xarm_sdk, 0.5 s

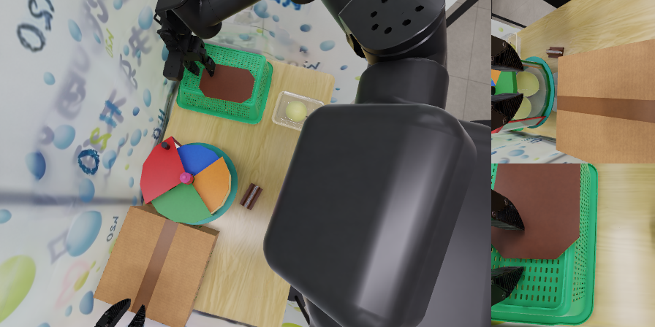R 412 -393 128, -20 -1 -98, 98 5 -20, 46. L 335 296 380, -11 -56 -82, 99 -11 -6, 27. Camera 156 19 973, 4 -15 -99, -97 -25 0
right.set_servo_cartesian([411.9, -393.1, 127.5, -168.6, 0.1, 92.9])
right.set_gripper_position(368)
left.set_servo_cartesian([334.7, 295.8, 379.9, -175.6, 34.9, 86.2])
left.set_gripper_position(218)

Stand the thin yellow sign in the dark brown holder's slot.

right.set_servo_cartesian([412.0, -393.1, 122.4, -168.4, 0.1, 93.0])
right.set_gripper_position(372)
left.set_servo_cartesian([334.9, 295.8, 380.0, -175.6, 34.8, 86.3])
left.set_gripper_position(223)
